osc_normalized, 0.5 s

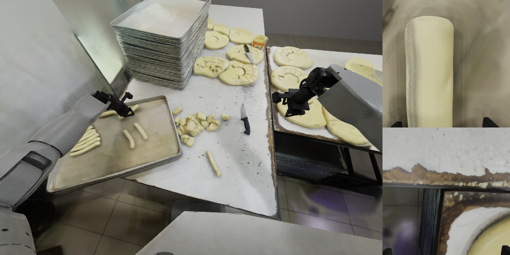R 572 -377 251, 13 -5 -99, 99 -9 13, 66. L 657 483 69, 30 -26 -92, -64 -77 1, 50. Base. Head 2 60. Camera 156 65 765, 50 2 -87, 4 -100 0

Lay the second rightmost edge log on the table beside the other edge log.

[0.000, 0.000, 0.000, 0.000, 0.000, 0.000, -0.48, 0.021, 0.012, 0.006, 0.014, -0.023, -0.001, 0.65, 0.000, 0.000, 0.000, 0.000, 0.000]
